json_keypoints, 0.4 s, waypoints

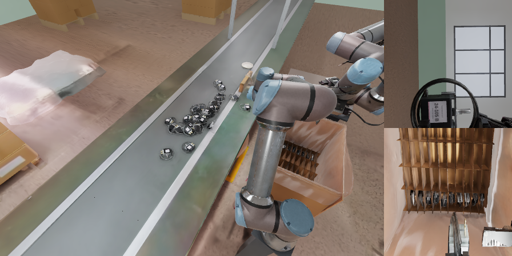R 90 -6 345, 7 -37 -93, 98 18 0, 8. L 134 -7 311, -99 -16 -1, -2 3 100, 49. Camera 143 874 958, 44 -49 -75, -76 -65 -2
{"right": {"points": [82.1, 38.5, 456.5, 76.5, -8.4, 345.3, 103.9, -3.6, 345.3]}, "left": {"points": [252.3, 12.4, 312.5, 133.4, -6.0, 345.5, 134.5, -7.9, 276.9]}}

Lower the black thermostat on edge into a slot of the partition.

{"right": {"points": [82.1, 38.6, 456.5, 80.2, -7.8, 345.4, 100.2, -4.2, 345.4]}, "left": {"points": [265.5, 21.9, 333.4, 145.4, 6.5, 363.6, 148.3, 2.0, 295.6]}}
